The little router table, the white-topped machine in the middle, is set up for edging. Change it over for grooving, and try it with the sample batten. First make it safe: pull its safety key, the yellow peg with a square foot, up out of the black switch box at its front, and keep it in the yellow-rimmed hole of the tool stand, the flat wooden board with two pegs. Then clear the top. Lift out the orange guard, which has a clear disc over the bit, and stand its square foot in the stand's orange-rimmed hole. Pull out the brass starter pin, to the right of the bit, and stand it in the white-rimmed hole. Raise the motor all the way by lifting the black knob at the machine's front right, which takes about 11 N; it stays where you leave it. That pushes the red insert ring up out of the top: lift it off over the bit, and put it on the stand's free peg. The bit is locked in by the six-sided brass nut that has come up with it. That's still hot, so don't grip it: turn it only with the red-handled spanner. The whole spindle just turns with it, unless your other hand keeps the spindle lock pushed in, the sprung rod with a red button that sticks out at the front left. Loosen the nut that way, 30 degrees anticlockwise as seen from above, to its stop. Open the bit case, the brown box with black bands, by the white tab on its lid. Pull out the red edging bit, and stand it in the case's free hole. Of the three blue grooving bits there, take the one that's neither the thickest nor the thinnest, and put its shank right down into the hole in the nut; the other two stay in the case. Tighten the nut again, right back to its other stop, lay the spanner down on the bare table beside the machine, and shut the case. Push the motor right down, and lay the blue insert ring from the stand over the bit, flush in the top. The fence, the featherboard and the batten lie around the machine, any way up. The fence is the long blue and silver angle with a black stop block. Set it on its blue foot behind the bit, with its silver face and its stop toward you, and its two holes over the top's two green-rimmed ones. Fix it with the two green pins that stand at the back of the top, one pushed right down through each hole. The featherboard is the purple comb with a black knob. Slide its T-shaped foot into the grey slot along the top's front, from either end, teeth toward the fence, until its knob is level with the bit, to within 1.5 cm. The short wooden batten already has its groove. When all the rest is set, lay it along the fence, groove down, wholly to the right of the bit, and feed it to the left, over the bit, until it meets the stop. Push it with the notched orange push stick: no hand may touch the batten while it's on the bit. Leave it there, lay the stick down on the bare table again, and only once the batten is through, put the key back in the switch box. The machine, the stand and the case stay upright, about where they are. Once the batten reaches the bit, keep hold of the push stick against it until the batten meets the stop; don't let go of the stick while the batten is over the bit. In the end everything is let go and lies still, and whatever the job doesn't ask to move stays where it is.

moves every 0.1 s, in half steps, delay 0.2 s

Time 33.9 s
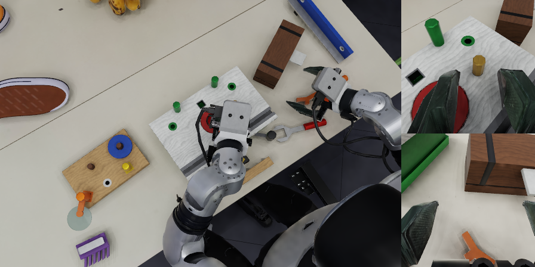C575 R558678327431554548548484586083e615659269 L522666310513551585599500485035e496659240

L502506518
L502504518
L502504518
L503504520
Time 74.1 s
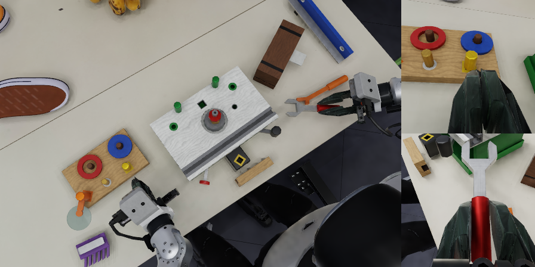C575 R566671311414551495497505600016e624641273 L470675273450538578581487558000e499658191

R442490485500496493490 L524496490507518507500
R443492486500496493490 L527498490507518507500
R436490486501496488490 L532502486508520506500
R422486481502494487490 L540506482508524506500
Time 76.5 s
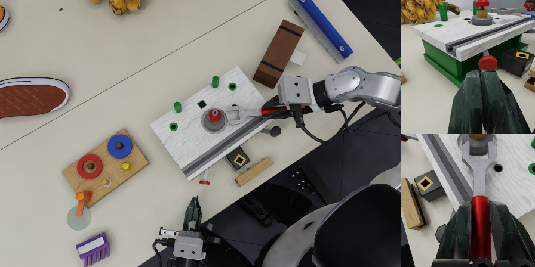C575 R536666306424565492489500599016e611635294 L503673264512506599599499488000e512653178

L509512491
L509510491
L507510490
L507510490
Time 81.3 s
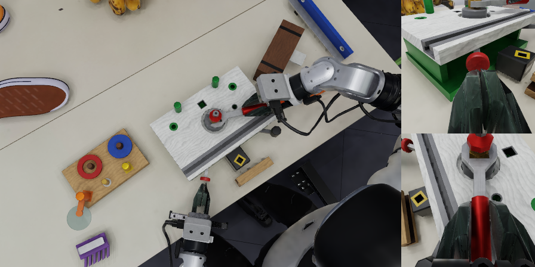C575 R526667307425563480474500597016e601639300 L507677271514509599599498486000e511658183

R493500517502470501490 L502496504
R493500517502470501490 L502496504
R494500515502470501490 L502496504
R494502515502472501490 L502496504
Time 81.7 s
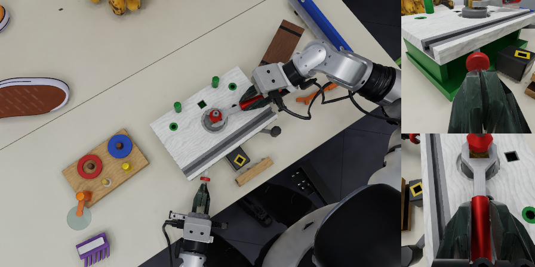C575 R525667310430563466457500590016e596639303 L507677271514509599599498486000e511658183

R492502514502472501490 L502496504
R493500510502480501490 L502496504
R494500508502480501490 L502496504
R493500510502478501490 L502496504
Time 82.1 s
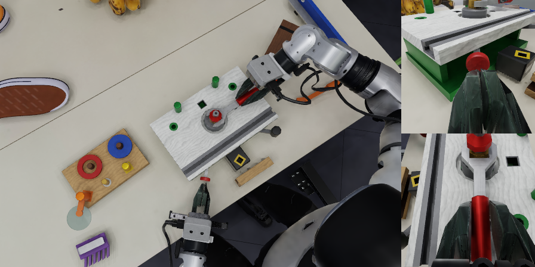C575 R524667312436562455443500582016e589639305 L507677271514509599599498486000e511658183

R493498507502482501490 L502496504
R496500509503486500490 L502496504
R494498505503486500490e474482506 L502496504
R494500505502484501490e468480507 L502496504
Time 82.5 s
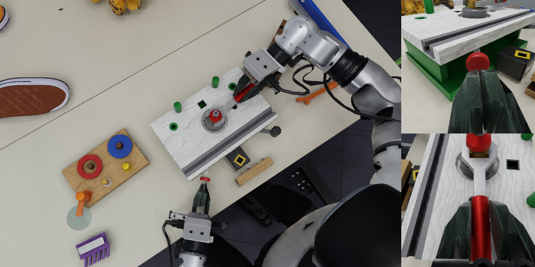C575 R522667314441562448434500575016e583639306 L507677271514509599599498486000e511658183

R494502505499486502490 L502496504
R496500505499490502490 L500496503
L500496503
L499494502
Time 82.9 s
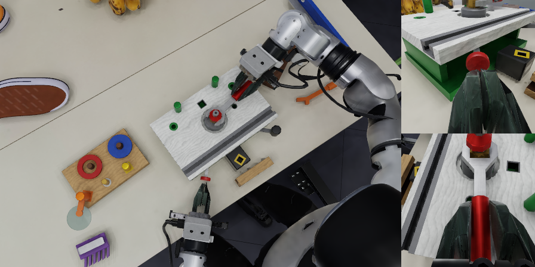C575 R522667315446562444428500570016e579637306 L507677271514509599599498486000e511658183

L499496502
L499496502
L499496502
L499496502
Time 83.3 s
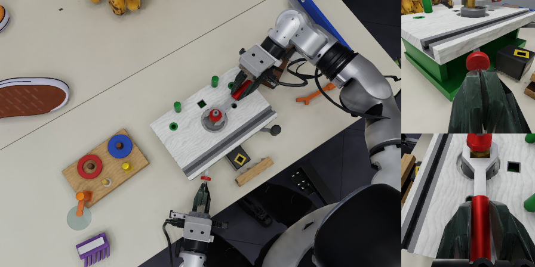C575 R521667315446562443427501569016e577637306 L507677271514509599599498486000e511658183

L499496502
L499496502
L499496502
L499496502
L499496502
hold
R501498498502506501490 L499496502
R505498496503512500490
R508498496503520500490
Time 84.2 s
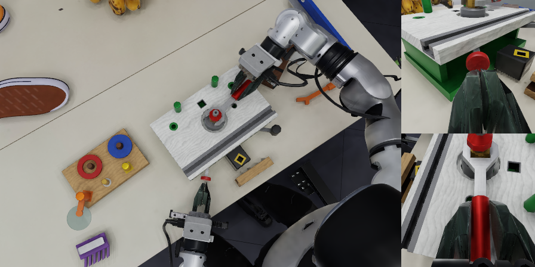C575 R521667315447563443427500569016e578637306 L507677271514509599599498486000e511659183

R509498491498522499490 L499496502
R506502495492516504490 L499496502
R502504494486508509490
R501506498485504514490e505508496 L499496502
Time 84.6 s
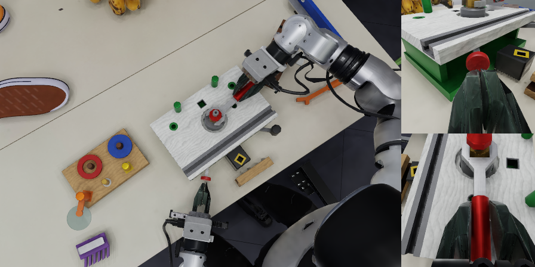C575 R523667314442564450434498575016e584637306 L507677271514509599599498486000e511659183

R502508501484502515490e502510497 L499496502
R501506498489502509490
R503504500492502504490
L499496502
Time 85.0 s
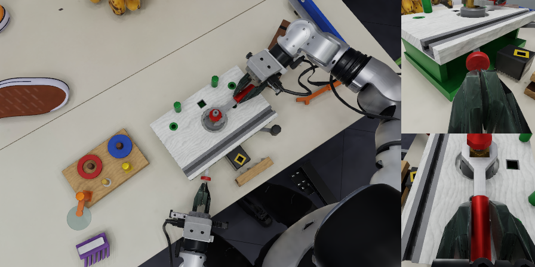C575 R523668314436556448435498576016e585638306 L507677271514509599599498486000e511659183

L499496502
R503502500496502499523 L499496502
R503502500496502499523
R503502500497502498518 L499496502
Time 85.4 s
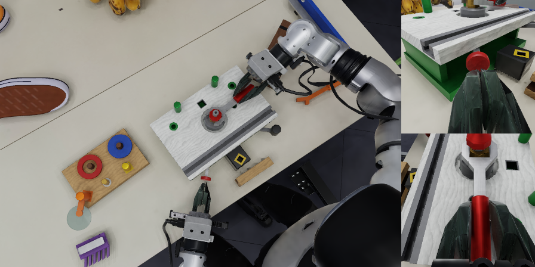C575 R523668314435555447435497576018e585638306 L507677271514509599599498486000e511659183

L499496502
L499496502
L499496502
L499496502
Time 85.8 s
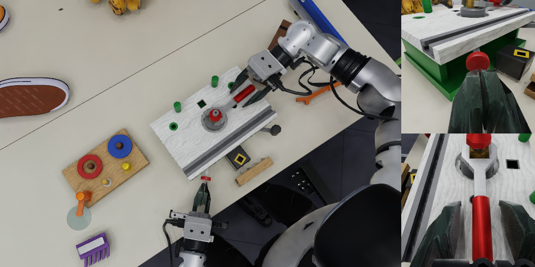C575 R523669314435555447436499577037e585638306 L507677271514509599599498486000e511659183

L499496502
L499496502
L499496502
hold
L499496502
L499496502
hold
L499496502
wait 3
L499496502
L499496502
R508476506 L499496502
R513454512
R528434516508504506487
R539430514516508512487 L499496502
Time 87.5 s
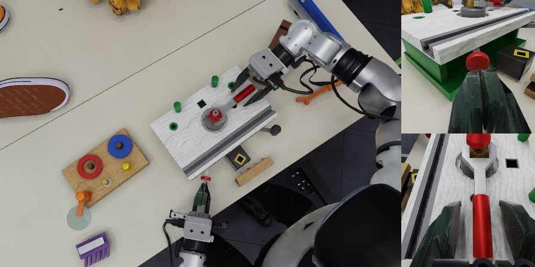C575 R524666315435555448437499577037e588636305 L507677271514509599599498486000e511659183

R546452508527514514492
R538478495530512517500 L499496502
R531492488533512519500 L499496502
R529492491538514523500 L500496500
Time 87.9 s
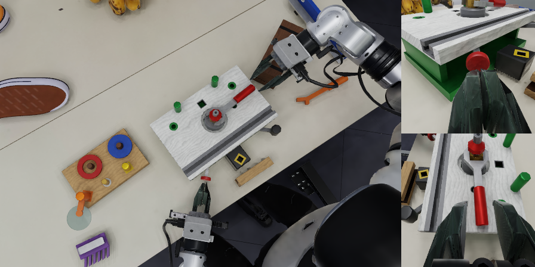C575 R532658318430558459443488581025e597631303 L507677271514509599599498486000e511659183

R527494490538512523500 L499496502
R528496496538512523500 L499496502
R526496502539510521500
R530500507540510519500
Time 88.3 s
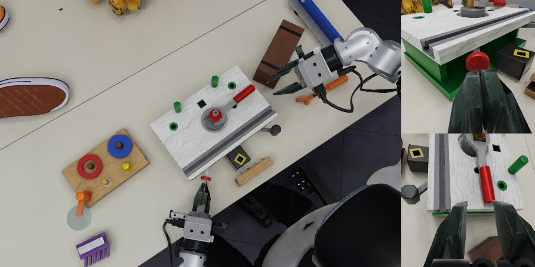C575 R541660317421558482455464582025e610624295 L507677271514509599599498486000e511659183

R534506515544508514500 L499496502
R539514518542508510500
R542520523543506506500
R544526527543506502500 L499496502
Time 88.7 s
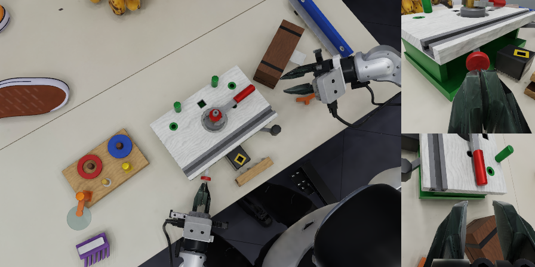C575 R546660320415553500464443574025e613617290 L507677271514509599599498486000e511659183

R549528538544506497500
R551534542544506494500 L499496502
R552536548543504492500 L499496502
R552540548541504491500
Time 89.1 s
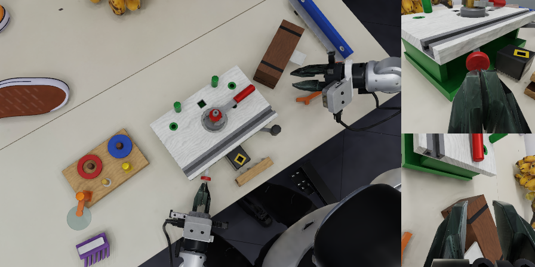C575 R554664325414548518468422555025e613615289 L507677271514509599599498486000e511659183

R540532534527504490500
R538528530524504490500 L499496502
R536526529524504490500 L499496502
R538528533524504490500 L500496500
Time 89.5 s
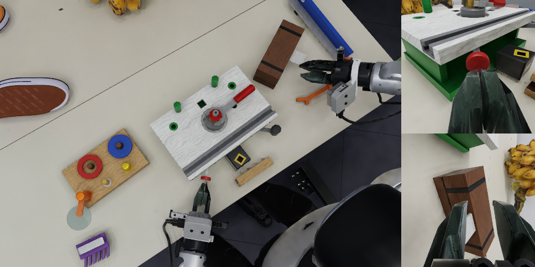C575 R558667331415545528467414540025e614617290 L507677271514509599599498486000e511659183

R531524522516504492500
R527522517513504492500 L499496502
R525520516513504492500 L499496502
R525520516513504492500 L499496502
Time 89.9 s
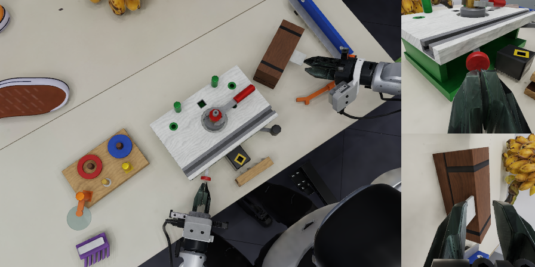C575 R562670335417543535466411529025e614620290 L507677271514509599599498486000e511659183

R524518515510502493500
R524518515509502494500
R524518515509502494500 L499496502
R521516512509502494500
